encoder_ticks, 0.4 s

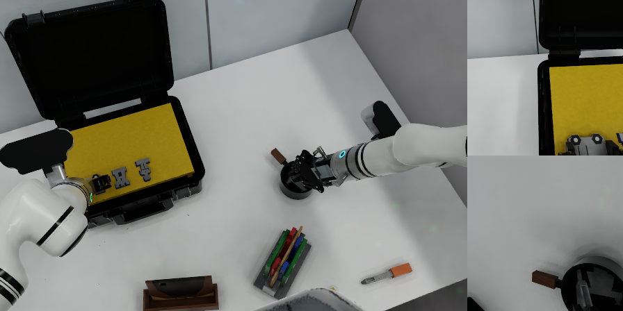R joints 35 77 -163 -60 -53 -11 229, 406 -244 57, 41 33 -85, -79 -32 -52, 8. L joints -48 -104 129 67 -19 -57 -60, 498 151 121, 55 -1 -84, -1 -100 0, 43. Camera 90 12 841, 45 -17 -88, -35 -94 0
2444,2927,192,1369,1444,1926,4658,8,1507,866,3513,2809,1831,1404,1365,43

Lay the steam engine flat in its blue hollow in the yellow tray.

2433,2944,207,1390,1442,1915,4642,0,1508,863,3515,2800,1834,1412,1365,30
